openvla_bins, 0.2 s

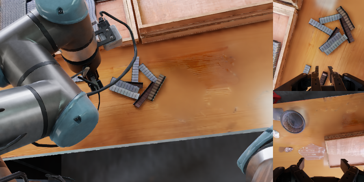R 405 -218 385, 9 -9 99, -100 2 9, 88. L -111 -22 739, 2 39 92, 45 82 -36, 26. Camera 713, -9 -40 -91

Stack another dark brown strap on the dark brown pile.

128 128 128 128 128 128 255 155 126 128 131 113 104 75
